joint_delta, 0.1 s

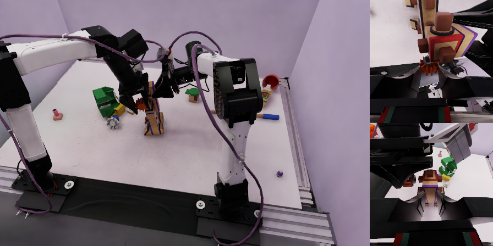R joints 23 104 82 -34 -71 -59, 314 -9 198, -21 94 -26, 97 23 6, 31. L joints -45 99 95 -68 7 -58, 229 14 193, 15 -30 -94, 20 -92 33, 44. Camera -346 -219 727, 70 11 -71, 15 -99 0

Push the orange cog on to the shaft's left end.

R502501497505504508488 L497505522503495494489
